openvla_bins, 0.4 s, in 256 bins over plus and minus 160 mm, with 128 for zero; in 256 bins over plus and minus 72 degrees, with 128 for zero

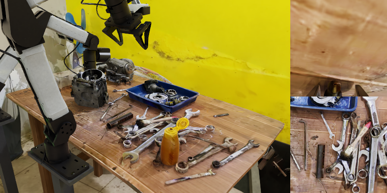R -41 -169 787, 29 66 69, 80 24 -55, 98. L -254 -20 1185, 4 99 10, 95 -1 -31, 30. Camera 463, 1 -92 -39

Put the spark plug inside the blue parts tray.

128 128 128 128 128 128 255 127 119 127 128 128 127 8
